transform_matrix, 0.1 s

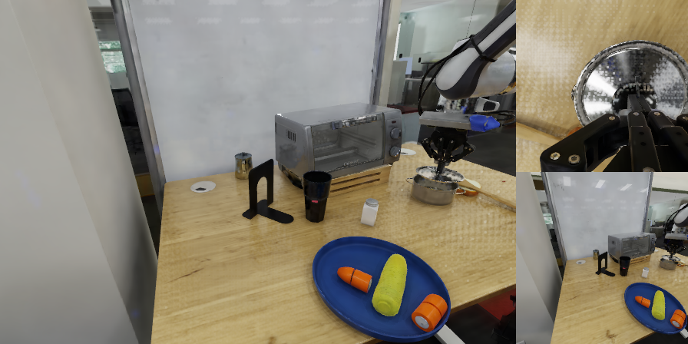R 426 -327 101, -1 1 -100, 100 0 -1, 3. Camera 291 528 422, 68 -61 -41, -68 -73 -4
matrix: 0.002 1.000 -0.014 0.426 1.000 -0.002 0.009 -0.327 0.009 -0.014 -1.000 0.101; gripper: 0.003

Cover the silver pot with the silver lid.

matrix: 0.005 1.000 -0.006 0.430 1.000 -0.005 0.002 -0.330 0.001 -0.006 -1.000 0.086; gripper: 0.000
